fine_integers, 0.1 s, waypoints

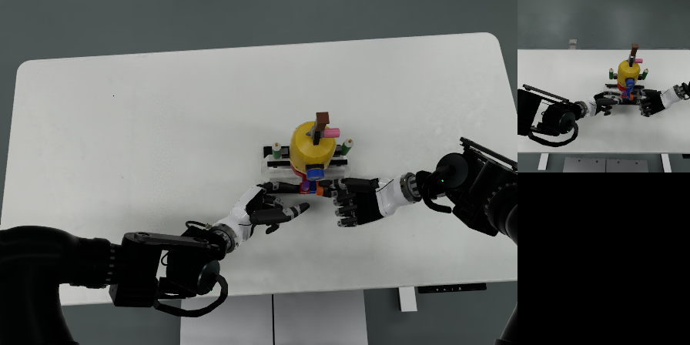R 397 -92 98, 41 91 -6, -19 2 -98, 28, tips -42 125 188, -45 173 205, -49 122 152, -69 128 142, -89 134 133. L 372 -46 130, 37 -93 4, 71 25 -66, 59, tips 37 84 198, 40 174 210, 44 111 155, 66 115 148, 87 119 142. Camera 158 27 959, 30 0 -95, 0 -100 0
39678,-9212,9842,-15635,4910,-1873,2823,-4173,12503,18776,-4470,17305,20499,-4927,12179,15152,-6894,12802,14169,-8875,13445,13282,37247,-4631,12986,4083,16921,-14838,5900,3700,8401,19816,3994,17408,21007,4379,11143,15494,6550,11528,14840,8695,11856,14223

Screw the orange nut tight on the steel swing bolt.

39635,-9115,9762,-15610,4935,-1824,5346,-4214,11849,18968,-4290,18106,20457,-4921,12179,15141,-6890,12801,14161,-8871,13443,13274,37236,-4632,12982,4191,17006,-14834,6294,3712,8581,19826,4011,17230,21031,4379,11143,15494,6548,11528,14836,8695,11856,14223
